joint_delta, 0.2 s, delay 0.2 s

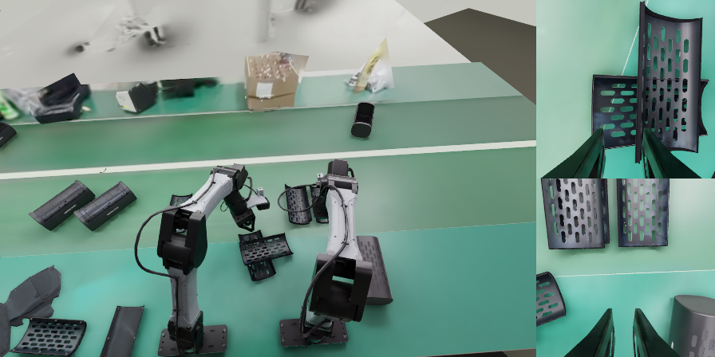R joints -15 86 76 -64 -2 -14, 311 -260 177, 29 -5 -96, -3 -100 4, 18. L joints -20 118 97 -74 20 48, 330 -1 99, -20 -30 -93, -89 -34 30, 31. Camera -119 -62 896, 64 -2 -77, -6 -100 -3

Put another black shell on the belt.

R499475506485469497499 L500507481496527512501
